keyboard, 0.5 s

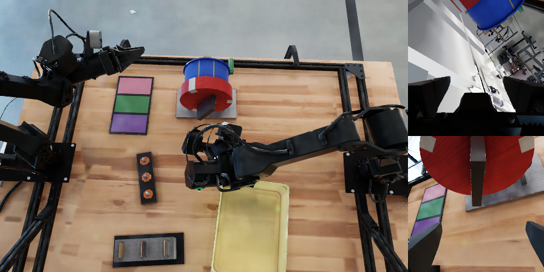R 7 735 296, -30 56 77, 88 47 0, 80. L -171 630 483, 95 -7 32, -17 74 65, 80. Camera 863, -1 93 37, 100 1 0

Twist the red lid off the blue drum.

L> d64 f29 w39 k21 e20 l1
